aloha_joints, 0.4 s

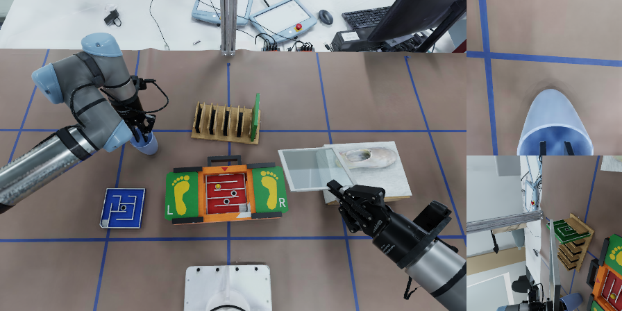R joints -9 -106 134 -18 31 129, 298 -229 337, 75 53 -39, -45 -2 -89, 6. L joints -51 -127 -82 -79 -138 -43, 524 284 106, -34 -2 -94, 6 -100 0, 23. Camera 191 -3 820, 35 -2 -94, -2 -100 2
[-0.891, -2.214, -1.426, -1.376, -2.416, -0.744, 0.26, -0.158, -1.858, 2.344, -0.308, 0.544, 2.249, 0.07]

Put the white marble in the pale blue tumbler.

[-0.941, -2.229, -1.544, -1.185, -2.429, -0.669, 0.32, -0.158, -1.858, 2.344, -0.308, 0.544, 2.249, 0.00]
